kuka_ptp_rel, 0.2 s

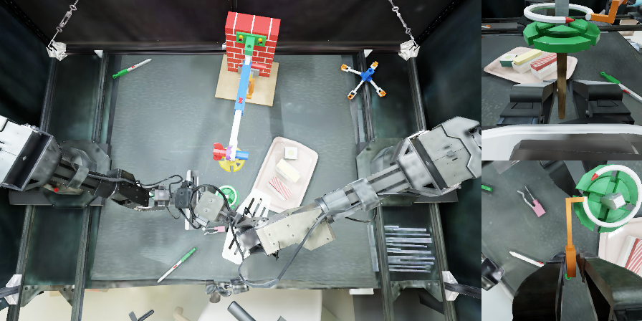R joints 23 17 -10 -15 74 54, -145 -12 181, 16 23 -96, 89 -46 4, 8. L joints -21 15 50 -27 -53 13, -86 19 96, 0 -96 -27, -100 0 -2, 10. Camera -165 -10 877, 23 -1 -97, -1 -100 1

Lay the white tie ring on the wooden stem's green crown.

R: PTP_REL {A1 0.03, A2 0.00, A3 0.59, A4 -0.05, A5 -0.56, A6 0.19}
R: GRIP(0.0)
L: GRIP(0.0)
